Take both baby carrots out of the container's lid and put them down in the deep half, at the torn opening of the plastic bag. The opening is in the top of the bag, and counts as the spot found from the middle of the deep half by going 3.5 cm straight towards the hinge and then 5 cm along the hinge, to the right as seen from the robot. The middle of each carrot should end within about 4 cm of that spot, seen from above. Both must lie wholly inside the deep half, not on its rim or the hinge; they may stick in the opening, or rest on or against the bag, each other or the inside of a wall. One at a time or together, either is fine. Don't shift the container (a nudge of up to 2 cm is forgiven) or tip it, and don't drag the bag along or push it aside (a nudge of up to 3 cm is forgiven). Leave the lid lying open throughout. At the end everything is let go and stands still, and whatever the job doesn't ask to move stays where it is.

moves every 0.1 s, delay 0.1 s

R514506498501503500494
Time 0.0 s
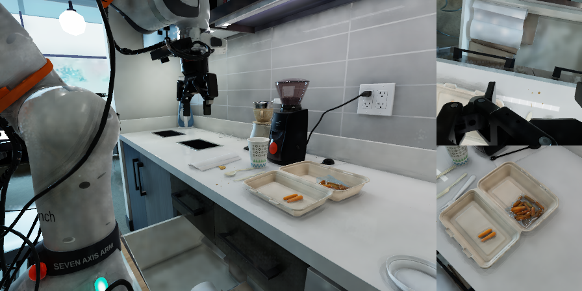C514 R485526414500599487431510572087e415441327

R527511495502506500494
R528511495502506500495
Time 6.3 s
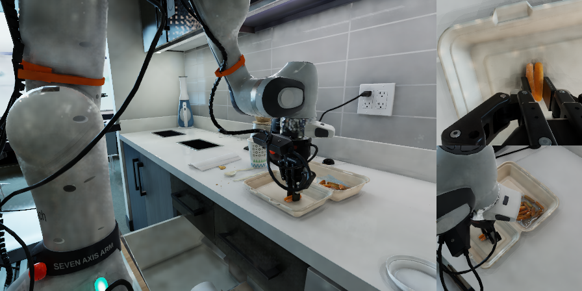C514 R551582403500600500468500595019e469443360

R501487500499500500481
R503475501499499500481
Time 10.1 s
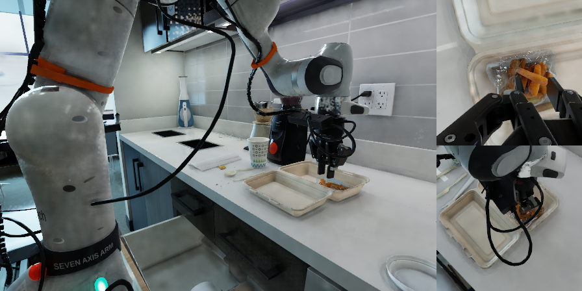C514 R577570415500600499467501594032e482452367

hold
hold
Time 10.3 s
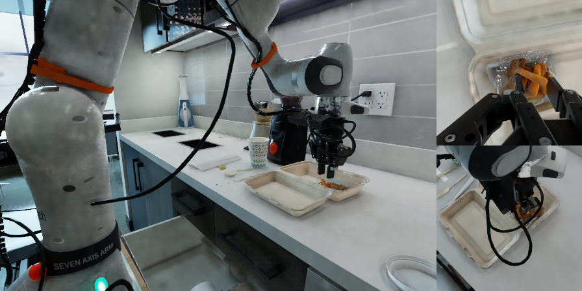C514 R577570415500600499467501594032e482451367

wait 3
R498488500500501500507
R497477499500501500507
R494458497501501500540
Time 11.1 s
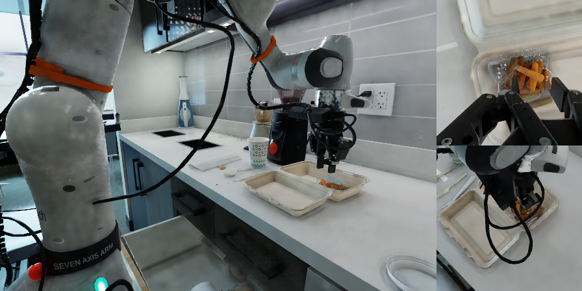C514 R577564415500600499467500594045e479450365

R493471496500501500536
R496489498500501500527
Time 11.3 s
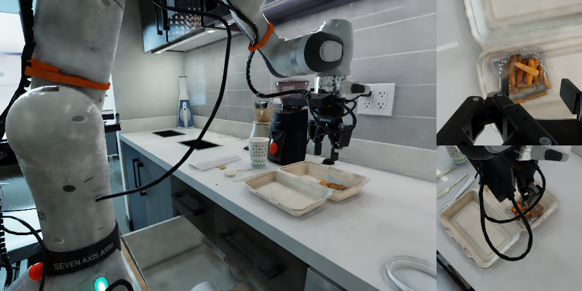C514 R575554414500600500467500594069e476447363

R498502498500501500518
R499507499500501500508
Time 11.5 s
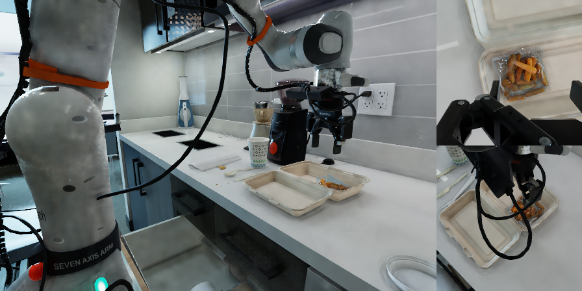C514 R575553414500600500467500594083e475446363

R499507499
R500505499
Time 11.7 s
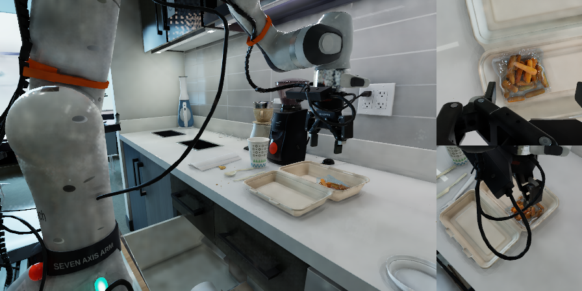C514 R575553414500600500467500594087e475446363

R501504500
R503502501
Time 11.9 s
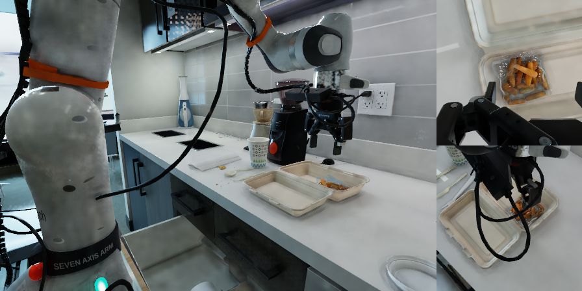C514 R574554413499600499467500594087e475446363

R503501501
R503501501
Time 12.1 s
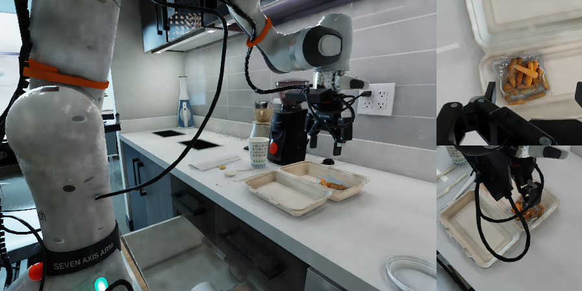C514 R575554413499600500467500595087e475446363

hold
hold
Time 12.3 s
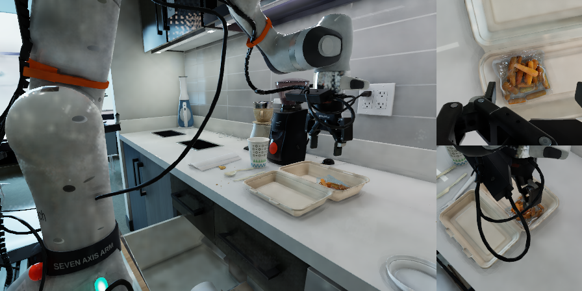C514 R575554414500600500468500595087e475446363

hold
hold
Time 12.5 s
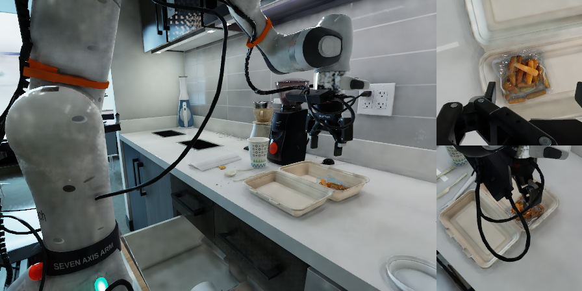C514 R575555414500600500468500595087e475446363

hold
hold
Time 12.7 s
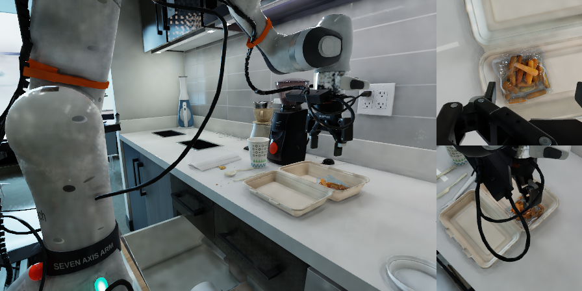C514 R575555414500600500468500595087e475446363

hold
hold
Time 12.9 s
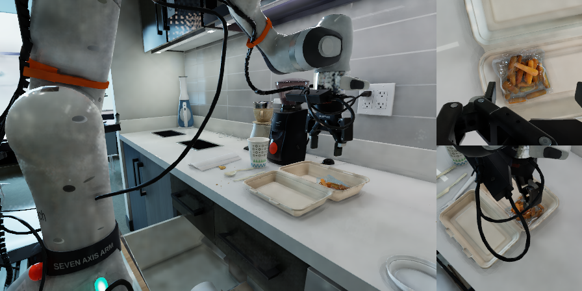C514 R575555414500600500468500595087e475446363

hold
hold
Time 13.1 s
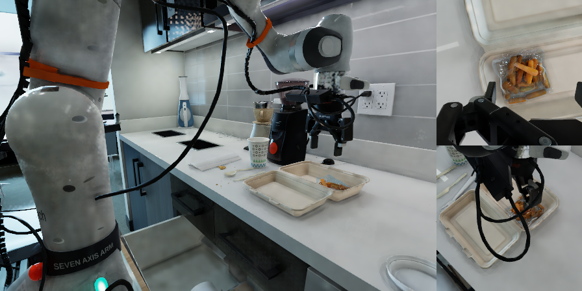C514 R575555414500600500468500595087e475446363

hold
hold
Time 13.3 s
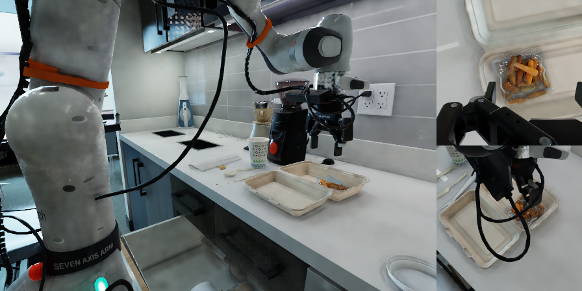C514 R575555414500600500468500595087e475446363

hold
hold
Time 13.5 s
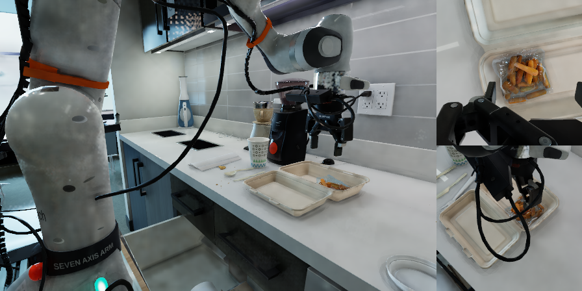C514 R575555414500600500468500595087e475446363

done
